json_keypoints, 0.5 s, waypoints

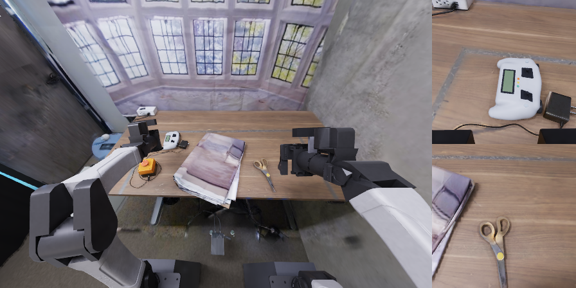R 329 -246 216, 72 0 -69, 2 -100 2, 74. L 512 334 130, 82 14 -55, 18 -98 1, 14. Camera 58 16 640, 68 3 -73, 2 -100 -2
{"right": {"points": [242.0, -245.9, 298.6, 327.7, -198.8, 214.8, 329.8, -292.4, 216.6]}, "left": {"points": [413.2, 317.5, 196.7, 514.7, 317.6, 130.3, 508.6, 351.1, 129.9]}}

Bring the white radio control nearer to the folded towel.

{"right": {"points": [241.9, -245.9, 298.5, 327.6, -198.8, 214.6, 329.7, -292.4, 216.4]}, "left": {"points": [437.0, 298.8, 159.5, 547.5, 285.0, 106.8, 540.2, 340.4, 106.4]}}
